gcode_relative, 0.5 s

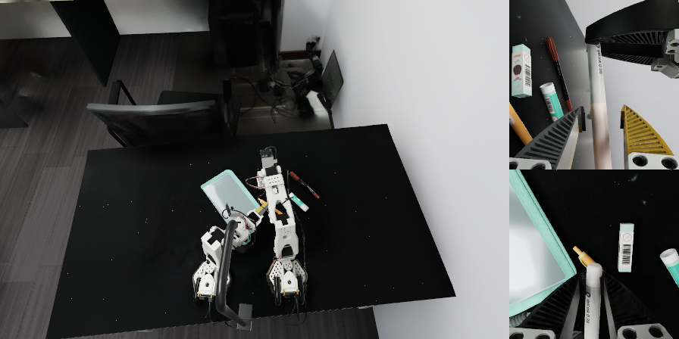R 253 -75 106, 20 3 -98, 14 -99 -1, 10. L 186 -62 105, 72 -69 -6, -11 -20 97, 25. Camera -181 -29 976, 50 0 -87, -3 -100 -2

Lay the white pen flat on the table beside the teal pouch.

T1 G91 G1 X0.0 Y0.0 Z0.0 A0.0 B0.0 C-0.1 S0.0
T2 G91 G1 X0.3 Y1.8 Z-0.2 A-0.2 B-0.2 C-0.1 S0.0
